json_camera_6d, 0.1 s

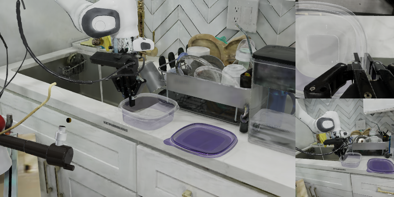R -57 12 1312, 6 94 34, -77 -17 61, 16. Camera 557, 0 -92 -39
{"arm": {"position": [-0.057, 0.012, 1.312], "rotation": [-0.633, 0.295, -0.715, -0.771, -0.170, 0.613], "gripper": 0.016}}

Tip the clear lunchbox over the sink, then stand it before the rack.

{"arm": {"position": [-0.056, 0.011, 1.310], "rotation": [-0.615, 0.302, -0.729, -0.785, -0.151, 0.601], "gripper": 0.000}}
